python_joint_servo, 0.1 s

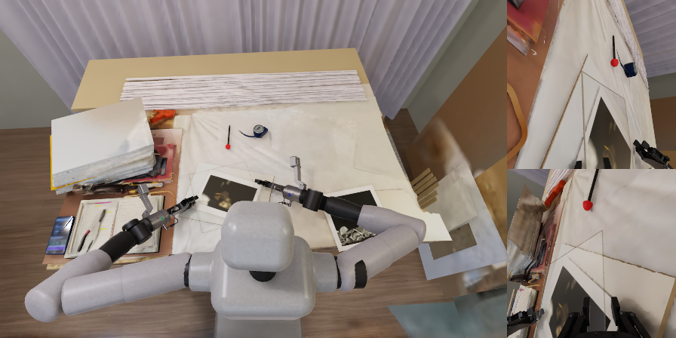R joints 61 60 -90 -119 129 -1 -11, 414 3 39, 49 77 -42, 18 -55 -81, 26. L joints -51 111 92 -125 -136 13 -20, 328 276 36, 65 -60 -46, 14 -49 86, 27. Camera -149 19 1083, 52 1 -86, 1 -100 -1
right.servo_j([1.072, 1.056, -1.579, -2.079, 2.247, -0.013, -0.199])
right.gripper.move(0.026)
left.servo_j([-0.883, 1.944, 1.611, -2.189, -2.371, 0.231, -0.355])
left.gripper.move(0.027)

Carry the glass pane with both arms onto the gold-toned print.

right.servo_j([1.088, 1.086, -1.567, -2.088, 2.270, 0.006, -0.208])
left.servo_j([-0.892, 1.982, 1.591, -2.184, -2.376, 0.261, -0.361])
left.gripper.move(0.026)
